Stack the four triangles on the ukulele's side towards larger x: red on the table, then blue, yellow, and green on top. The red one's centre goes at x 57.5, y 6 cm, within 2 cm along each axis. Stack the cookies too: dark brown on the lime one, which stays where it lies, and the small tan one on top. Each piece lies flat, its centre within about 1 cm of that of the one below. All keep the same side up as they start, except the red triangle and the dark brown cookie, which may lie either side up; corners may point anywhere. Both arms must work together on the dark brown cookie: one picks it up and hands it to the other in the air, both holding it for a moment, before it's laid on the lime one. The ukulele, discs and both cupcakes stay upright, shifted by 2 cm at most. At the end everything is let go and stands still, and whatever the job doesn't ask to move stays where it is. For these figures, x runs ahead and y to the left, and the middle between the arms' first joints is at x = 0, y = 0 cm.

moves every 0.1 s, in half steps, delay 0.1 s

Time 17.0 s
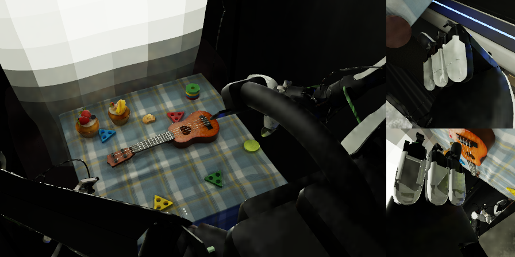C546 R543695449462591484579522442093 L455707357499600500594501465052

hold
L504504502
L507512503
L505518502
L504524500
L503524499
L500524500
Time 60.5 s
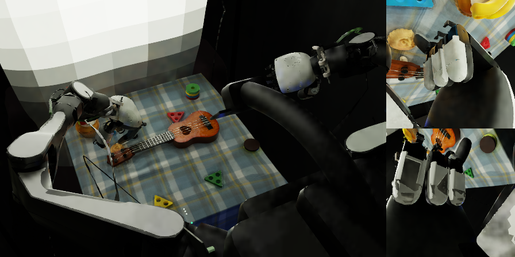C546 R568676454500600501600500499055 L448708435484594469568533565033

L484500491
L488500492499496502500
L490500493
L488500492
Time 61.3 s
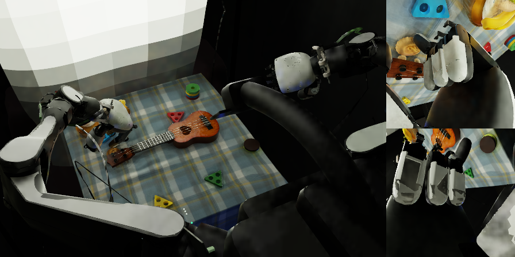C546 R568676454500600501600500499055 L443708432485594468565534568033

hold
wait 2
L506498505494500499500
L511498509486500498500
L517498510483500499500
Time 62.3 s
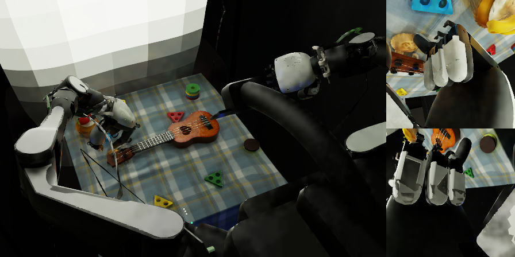C546 R568676454500600501600500499055 L446707431487588454565543562033

L515498491483500499500
L501498487488496497500
L490498489496494498500
L478500486501490498500
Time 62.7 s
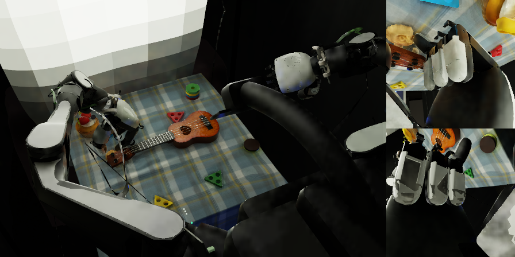C546 R568676454500600501600500499055 L448707430488583446566548559033

L471500483501490498500
L470500480500490500500
L474500484500492500500
L482498487500492500500
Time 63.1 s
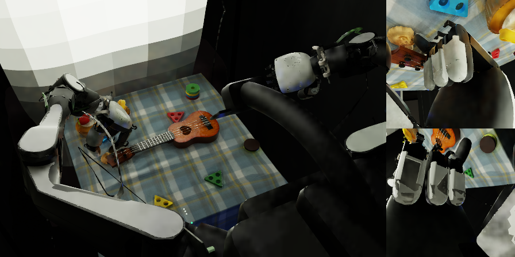C546 R568676454500600501600500499055 L443707427492584446563547563033

L485500489500492500500
L485500489500494500500
L483500488500494500500
L487500490
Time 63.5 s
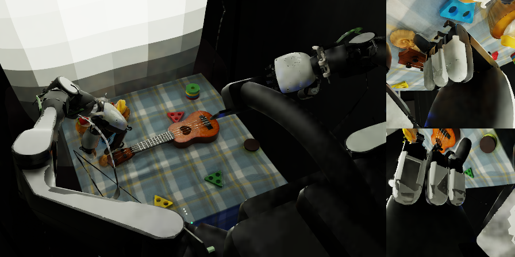C546 R568676454500600501600500499055 L441707425494584446560546565033

L492500494
L497500497
hold
hold
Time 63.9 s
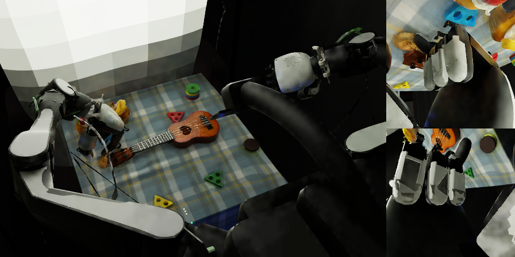C546 R568676454500600501600500499055 L440707424495584446559546566033

L501498498501486494500
L503496497502472490500
L498498495505466489500
L495500491507466490500
L494502489509468489500
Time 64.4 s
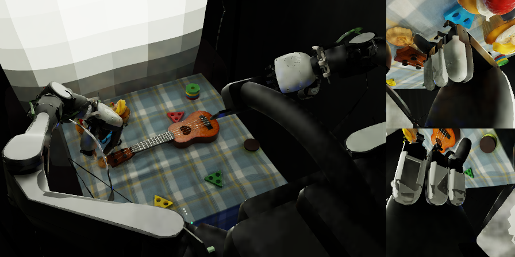C546 R568676454500600501600500499055 L441707425511585448550541577033

L496504489511472490500
L496506489511472490500
L494506489513472490500
L495506487513470490500
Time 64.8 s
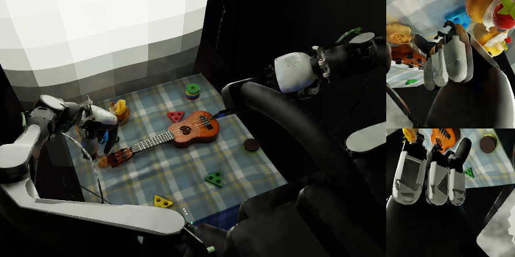C546 R568676454500600501600500499055 L443707424529587459536530588033

L498506486510468491500
L498506486503468493500
L501504487499468493500
L503504493493468490500
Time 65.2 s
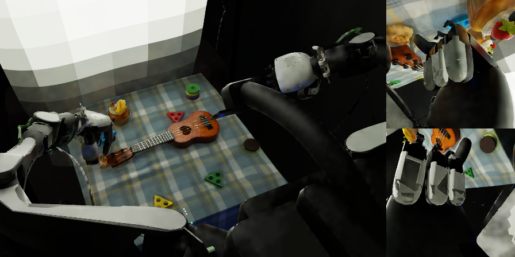C546 R568676454500600501600500499055 L443708423542586472518522596033

L507504494490468489500
L500502491494480495500
L496500485497492501500
L493500477497496501500
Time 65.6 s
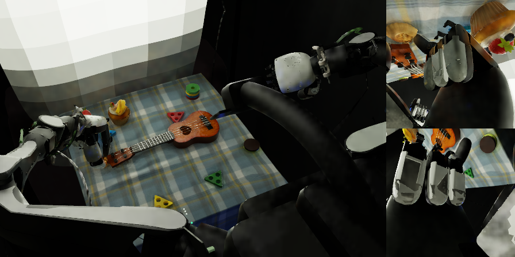C546 R568676454500600501600500499055 L444708421552582476503526597033

L490500474496496500500
L488498473496496498500
L489498475496496498500
L490498478
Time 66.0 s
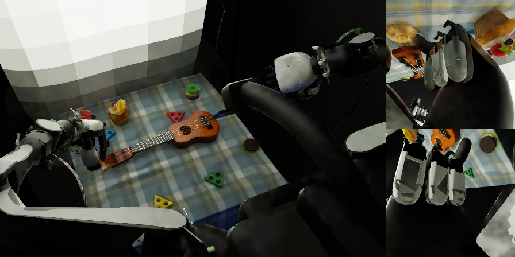C546 R568676454500600501600500499055 L443708417553581476500528596033

L493500486
L495500487497498501500
L496500485
L496500485498498499500
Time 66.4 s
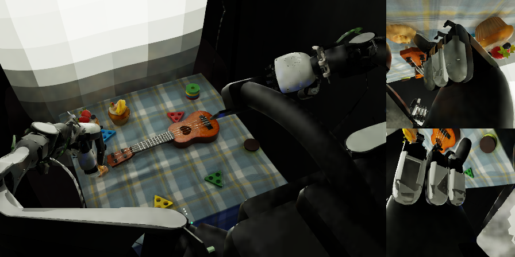C546 R568676454500600501600500499055 L442708414554581475499530595033

L493500486
L493500490
L498500495
hold
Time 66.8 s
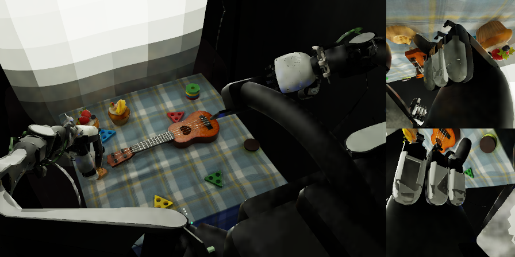C546 R568676454500600501600500499055 L441708412554580475498530595033

hold
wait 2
L499500493
L498500486
L500500476499500502500
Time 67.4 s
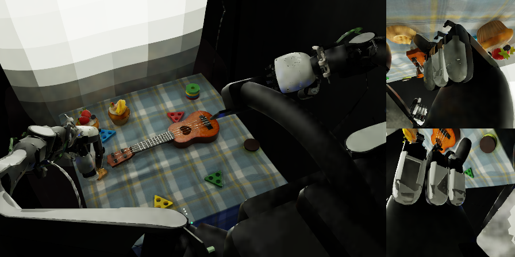C546 R568676454500600501600500499055 L441708411554580475499530595034

L498500471
L501498468499502502500
L500500470
L501500474
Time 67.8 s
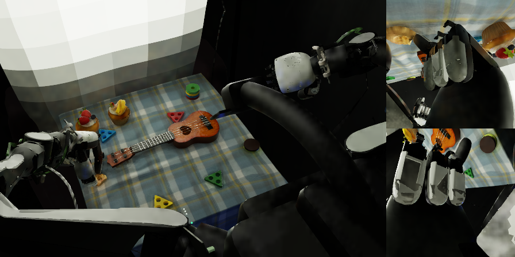C546 R568676454500600501600500499055 L441708407553581475499530595034

L498500484
L498498486
L499498487
L501500483499502502500
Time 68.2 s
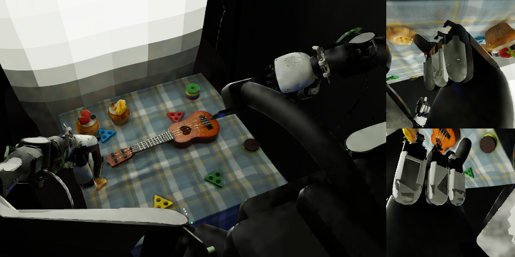C546 R568676454500600501600500499055 L441708403553581475499530595034

L501500483
L500500485
L500500491
L498500495
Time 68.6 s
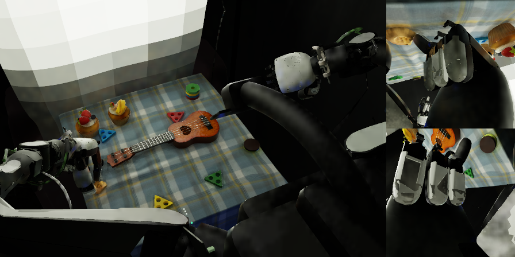C546 R568676454500600501600500499055 L442708401552581474500531595034

hold
hold
hold
hold
L499492502
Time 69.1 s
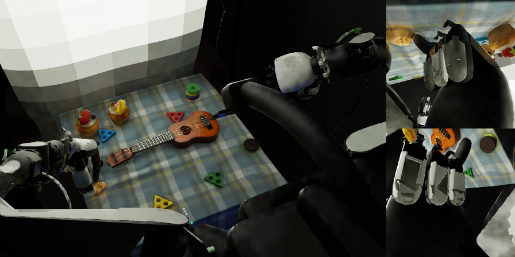C546 R568676454500600501600500499055 L441708400552581474500531595034

L498484505
L497472507
L499462508
L499474508509514504506
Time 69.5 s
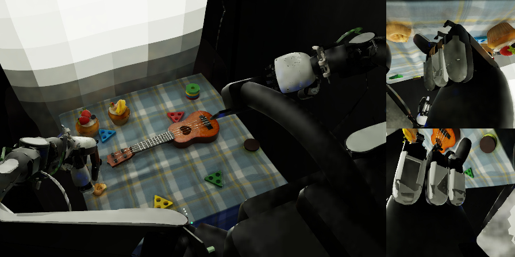C546 R568676454500600501600500499055 L441705400552581473499532595034

L498488510515526507506
L501498507515532505506
L499502506515534507505
L498504505515534507500
